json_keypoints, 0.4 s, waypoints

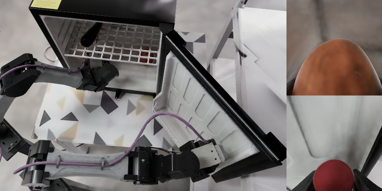R 416 -574 304, 79 -48 -39, -53 -85 0, 36. L 514 75 85, 60 75 -29, 77 -63 -4, 68. Camera 184 -496 960, 34 28 -90, 64 -77 0
{"right": {"points": [321.6, -515.9, 350.1, 430.6, -550.3, 303.9, 401.1, -597.8, 303.7]}, "left": {"points": [442.1, -14.5, 119.5, 547.7, 47.7, 83.4, 479.8, 103.2, 87.0]}}

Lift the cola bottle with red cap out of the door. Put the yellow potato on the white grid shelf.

{"right": {"points": [324.4, -516.9, 353.4, 424.6, -567.0, 309.3, 414.1, -584.0, 309.2]}, "left": {"points": [442.7, -15.8, 119.9, 534.0, 57.0, 83.4, 498.1, 87.4, 84.7]}}
